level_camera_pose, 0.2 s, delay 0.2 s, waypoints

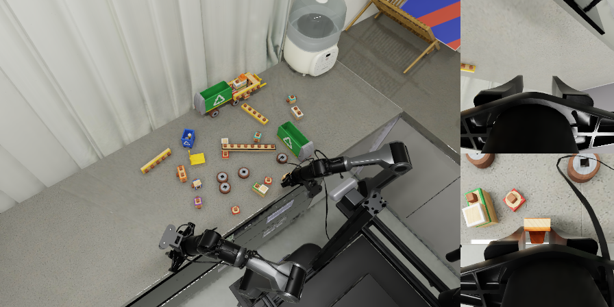R 248 1232 629, -32 90 28, 82 12 56, 30. L -195 1097 303, -63 74 22, -33 0 -94, 42. Camera 1302, 0 85 52, 100 0 0
R562808407468590528582512556030 L451774326437574522467500406042

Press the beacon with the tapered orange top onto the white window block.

R562799412451583528585538536000
